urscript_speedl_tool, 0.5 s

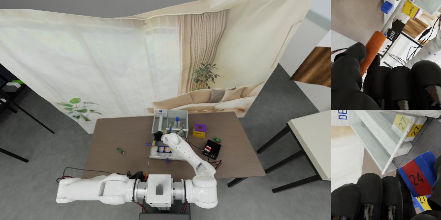R -78 1190 629, 18 92 35, 87 2 -49, 45, tips -34 -119 200, -10 -173 191, -18 -126 102, 0 -129 94, 5 -127 81. L -186 1195 275, 52 81 27, 83 -55 6, 16, tips -16 148 188, -7 163 183, -16 121 101, -5 122 92, 9 124 83. Camera 1317, -2 78 62, 100 3 0

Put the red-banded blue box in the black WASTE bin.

speedl(in_tool([0.061, 0.266, -0.008, -0.35, 0.05, 0.72]), a=5) # right
rq_move(255) # right
set_thumb([0.000, 0.000, 0.000]) # right
set_index([0.000, 0.000, 0.000]) # right
set_middle([0.000, 0.000, 0.000]) # right
set_ring([0.000, 0.000, 0.000]) # right
set_little([0.000, 0.000, 0.000]) # right
speedl(in_tool([0.000, 0.000, 0.000, 0.00, 0.00, 0.00]), a=5) # left
rq_move(255) # left
set_thumb([0.000, 0.000, 0.000]) # left
set_index([0.000, 0.000, 0.000]) # left
set_middle([0.000, 0.000, 0.000]) # left
set_ring([0.000, 0.000, 0.000]) # left
set_little([0.000, 0.000, 0.000]) # left
